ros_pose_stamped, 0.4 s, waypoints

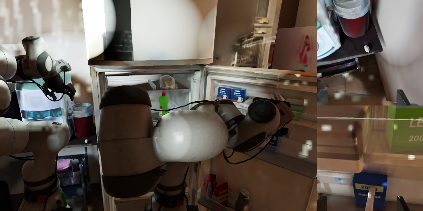R 151 -657 451, 73 -46 -50, -54 -84 -2, 89. L 352 303 518, 50 -1 -87, 0 -100 2, 89. Camera -643 -238 812, 95 4 -30, 5 -100 0
right_pose: {position: {x: 0.1512, y: -0.6570, z: 0.4513}, orientation: {x: 0.829, y: -0.250, z: 0.482, w: 0.133}}
right_gripper: {position: 0.0892}
left_pose: {position: {x: 0.3518, y: 0.3034, z: 0.5175}, orientation: {x: 0.966, y: 0.004, z: 0.257, w: 0.007}}
left_gripper: {position: 0.0888}

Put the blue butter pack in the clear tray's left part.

right_pose: {position: {x: 0.1862, y: -0.6920, z: 0.4137}, orientation: {x: 0.824, y: -0.263, z: 0.479, w: 0.153}}
right_gripper: {position: 0.0891}
